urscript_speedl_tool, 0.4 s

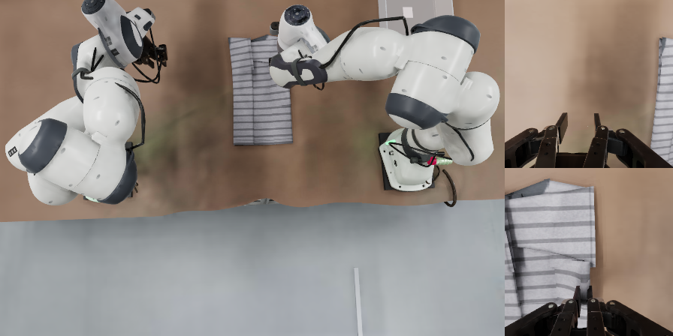R 110 1245 583, 0 100 2, 100 0 5, 12. L -327 1167 575, 21 98 2, 98 -21 5, 40. Camera 1303, -1 98 18, 100 1 0

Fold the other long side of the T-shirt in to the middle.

speedl(in_tool([-0.002, -0.103, -0.061, -0.25, 0.00, -0.01]), a=5) # right
rq_move(255) # right
speedl(in_tool([-0.001, 0.002, 0.001, -0.01, 0.00, 0.00]), a=5) # left
rq_move(138) # left
